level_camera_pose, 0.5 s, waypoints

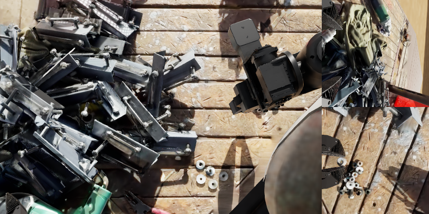R 191 970 200, 0 100 0, 94 0 34, 20. L -326 819 -9, -29 59 75, 93 -2 37, 92. Camera 1018, 0 98 20, 100 0 0
R548743300500600500594500534020 L418705248471559575593498537092

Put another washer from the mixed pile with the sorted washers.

R530745273500600500582500557008
